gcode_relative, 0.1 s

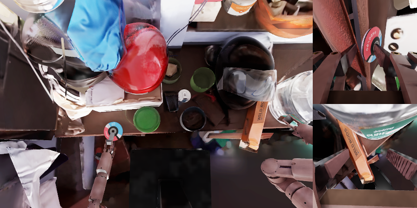R 394 -444 135, 32 0 -95, -64 -74 -21, 81. L 325 313 4, 77 -4 -64, 64 -4 77, 41. Camera 349 100 947, 15 0 -99, 2 -100 0

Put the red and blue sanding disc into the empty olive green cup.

T2 G91 G1 X-0.2 Y0.1 Z3.9 A0.2 B0.2 C-0.3 S0.0
